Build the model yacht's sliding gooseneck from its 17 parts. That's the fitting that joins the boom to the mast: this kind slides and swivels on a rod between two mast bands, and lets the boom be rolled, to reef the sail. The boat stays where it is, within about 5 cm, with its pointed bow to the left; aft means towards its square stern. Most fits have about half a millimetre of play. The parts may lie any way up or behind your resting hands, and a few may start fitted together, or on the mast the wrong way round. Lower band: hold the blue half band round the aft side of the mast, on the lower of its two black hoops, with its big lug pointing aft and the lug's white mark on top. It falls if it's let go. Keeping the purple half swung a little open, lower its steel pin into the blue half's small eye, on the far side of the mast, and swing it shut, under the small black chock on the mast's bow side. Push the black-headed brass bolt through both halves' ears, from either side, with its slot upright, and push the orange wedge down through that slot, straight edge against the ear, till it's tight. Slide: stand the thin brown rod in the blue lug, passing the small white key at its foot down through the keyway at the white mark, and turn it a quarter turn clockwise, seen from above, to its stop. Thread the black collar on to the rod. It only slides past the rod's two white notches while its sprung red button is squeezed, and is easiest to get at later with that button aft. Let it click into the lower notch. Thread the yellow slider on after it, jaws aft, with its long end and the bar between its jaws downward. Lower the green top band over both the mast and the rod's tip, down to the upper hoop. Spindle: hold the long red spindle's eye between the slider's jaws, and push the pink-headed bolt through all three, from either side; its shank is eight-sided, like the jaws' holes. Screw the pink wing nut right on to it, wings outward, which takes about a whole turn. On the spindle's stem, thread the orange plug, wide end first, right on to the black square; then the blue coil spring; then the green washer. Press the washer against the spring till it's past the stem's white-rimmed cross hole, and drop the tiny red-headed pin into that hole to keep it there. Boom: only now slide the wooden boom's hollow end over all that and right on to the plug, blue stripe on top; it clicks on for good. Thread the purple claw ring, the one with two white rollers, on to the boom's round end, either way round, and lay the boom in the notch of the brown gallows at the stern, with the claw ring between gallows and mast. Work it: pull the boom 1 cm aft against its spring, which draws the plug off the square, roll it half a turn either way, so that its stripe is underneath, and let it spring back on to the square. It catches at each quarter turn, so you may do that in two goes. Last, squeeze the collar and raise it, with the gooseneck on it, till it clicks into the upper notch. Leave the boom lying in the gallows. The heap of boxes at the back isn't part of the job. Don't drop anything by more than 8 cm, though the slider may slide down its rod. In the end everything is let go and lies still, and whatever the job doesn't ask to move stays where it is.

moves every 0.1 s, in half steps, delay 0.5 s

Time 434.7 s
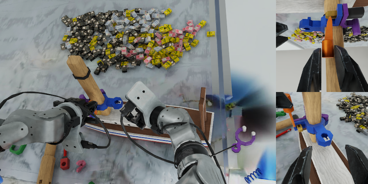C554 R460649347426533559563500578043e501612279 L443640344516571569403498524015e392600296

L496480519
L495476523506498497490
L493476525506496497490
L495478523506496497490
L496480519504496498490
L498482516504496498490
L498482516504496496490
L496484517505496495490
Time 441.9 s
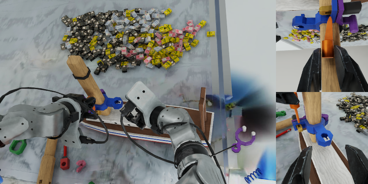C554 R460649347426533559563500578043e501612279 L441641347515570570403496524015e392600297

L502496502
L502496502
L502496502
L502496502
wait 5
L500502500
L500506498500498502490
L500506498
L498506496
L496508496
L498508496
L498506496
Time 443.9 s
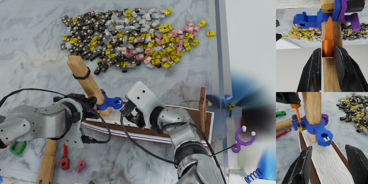C554 R460649347426533559563500578043e501612279 L442640347514569571403496523015e393600297

L498506496
L498506496
L498506496
L498506496
L498506498
L498504498
hold
hold
hold
L498506498
L496508498
L496506500
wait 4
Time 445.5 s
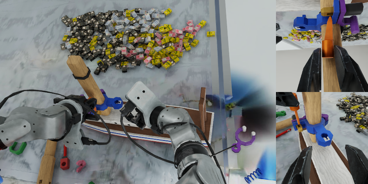C554 R460649347426533559563500578043e501612279 L442641346514570570403496523015e393600297

hold
hold
hold
hold
L500502500
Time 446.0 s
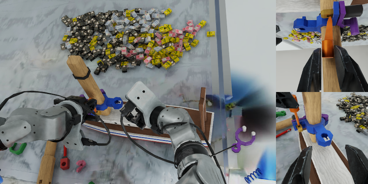C554 R460649347426533559563500578043e501612279 L442642346514570570403496524015e392601297

L500504500
L500508500
L500512500
L502512498
L502510498
L500514496
L500518496
L500500500500500500490
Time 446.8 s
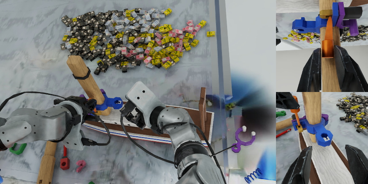C554 R460649347426533559563500578043e501612279 L441642346514569571403495523015e392601296

L500500500
hold
hold
hold
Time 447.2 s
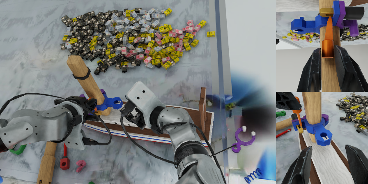C554 R460649347426533559563500578043e501612279 L441642347514568572403496523015e393601296

L500494500
L500492500
L502490500
L500488500
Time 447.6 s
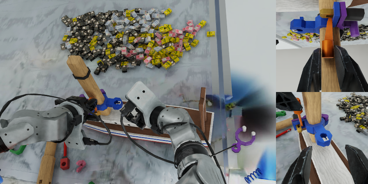C554 R460649347426533559563500578043e501612279 L441643347514568572403496523015e393602296

L500492498
L502494500
L502496500
L502496500
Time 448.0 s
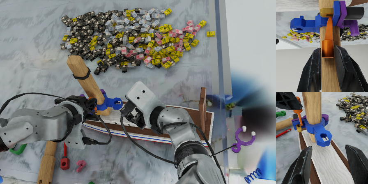C554 R460649347426533559563500578043e501612279 L441642347514568572403496523015e393601296

L502496500
L502496502
L502496502
hold
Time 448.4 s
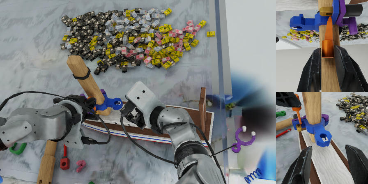C554 R460649347426533559563500578043e501612279 L441642347514569572403495523015e392601297

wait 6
L502500496500504500490
L501500492500506502490
L503500488500510504490
L503502488498508502490
L501504490
L501504494
L502504496
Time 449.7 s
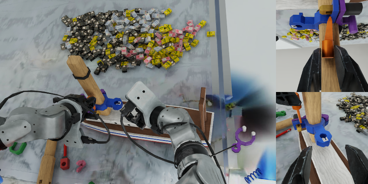C554 R460649347426533559563500578043e501612279 L441641347514568572403495523015e392600297

L502506496
L502506496
L502506496
L502506496
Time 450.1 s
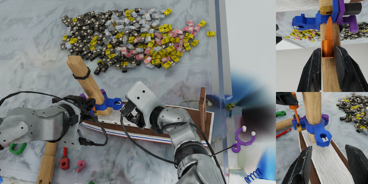C554 R460649347426533559563500578043e501612279 L441641346516568571404495527015e391600296

L502506496
L500504496
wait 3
L498504496
L497506494
L500508496
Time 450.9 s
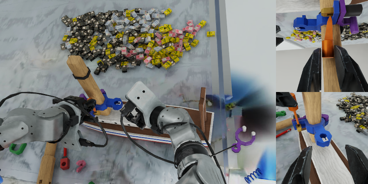C554 R460649347426533559563500578043e501612279 L441641346516569571404495527015e391600296

L500508500
L498510500
L498512500
L498514500
L496516498
L496520496
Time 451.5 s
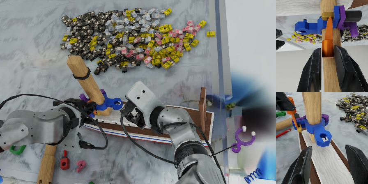C554 R460649347426533559563500578043e501612279 L441642345516570570404495527015e391600296

L493522495
L495518495
L497514494
L497512494
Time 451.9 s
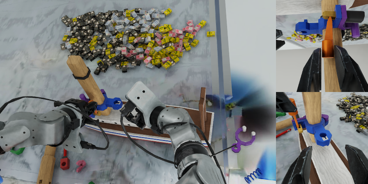C554 R460649347426533559563500578043e501612279 L442643345517568571404496527015e391601295

L497510492
L497510492
L497510492
L497510492
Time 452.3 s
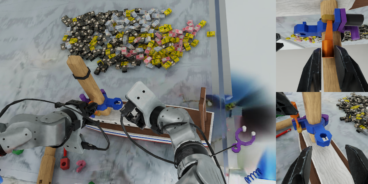C554 R460649347426533559563500578043e501612279 L441644345517568572404495527015e391602295

L497510492
L497510492
L497508494
L499508494
L500506496
L500506496
L500506496
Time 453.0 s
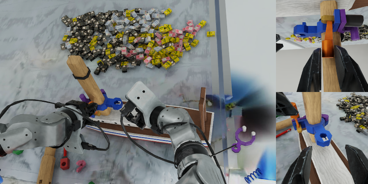C554 R460649347426533559563500578043e501612279 L441644345517568572404495527015e391602295

L500506496
L500506496
L500506496
L497514494
L497524492
L495530491
L495534489
L492534487
L494534485
L494534485
L494530485495502505490
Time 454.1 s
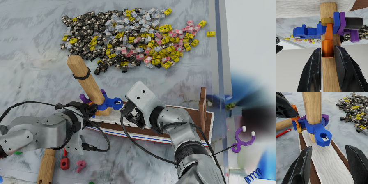C554 R460649347426533559563500578043e501612279 L441646345516567572404495526015e391603294

L494530483493502505490e500496504
L496532480493502505490e500494504
L495536478490502503490
L495538478490502503490
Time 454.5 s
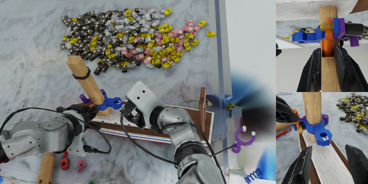C554 R460649347426533559563500578043e501612279 L441648346517565574403496526015e392604293

L493540479488502503490
L495538478489504505490
L495534478489504505490
L495532478489504505490
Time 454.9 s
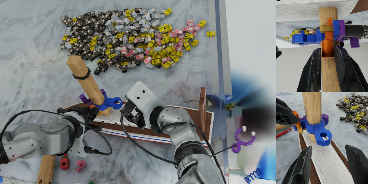C554 R460649347426533559563500578043e501612279 L441649346517564575403495526015e392603294

L495534476489504505490
L495534476489504505490
L495532478491504505490
L495532478489504505490
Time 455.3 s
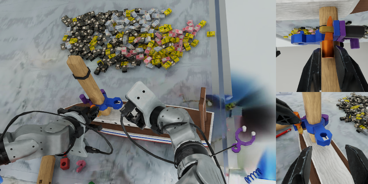C554 R460649347426533559563500578043e501612279 L441649346517563576403496525015e392603294

L495532478489504505490
L495532478489504505490
L495532478489504505490
L498530480489504505490
L498530482489504505490
L498532480489504505490
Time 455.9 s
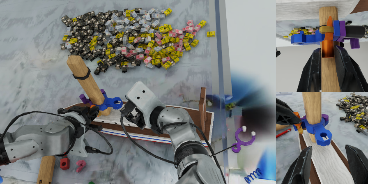C554 R460649347426533559563500578043e501611279 L441649346517563576403496525015e392603294

L498532480487504506490
L496530482487504506490e503494508
L498530482487504506490e503492510
L496532480489502505490
L496530480488502503490
L496530480488502503490
L496530480489504505490
L496530480489504505490
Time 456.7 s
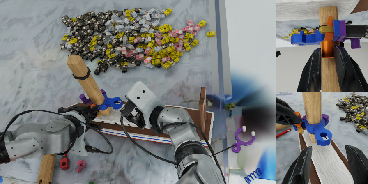C554 R460649347426533559563500578043e501611279 L441649346517564575403496526015e392603295

L496530480489504505490
L496530480488502503490
L496530480489502505490
L498530480489502505490
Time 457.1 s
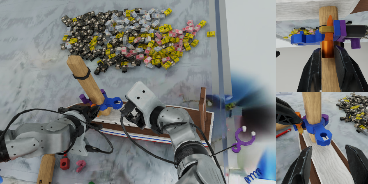C554 R460649347426533559563500578043e501611279 L441649347517564575403496525015e392602296

L498530482489504505490
L496530482490504503490
L498530482490504503490
L498528484490504503490
L498528484491504505490
L498528486489504505490
L498528486491504505490
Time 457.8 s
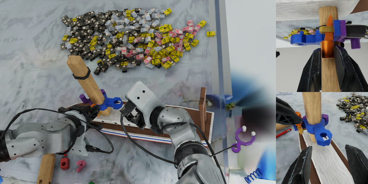C554 R460649347426533559563500578043e501611279 L441649347516564575403495525014e392602296

L496528486489502505490
L496528484491502505490e502496504
L496528484491502505490
L498528482490504503490
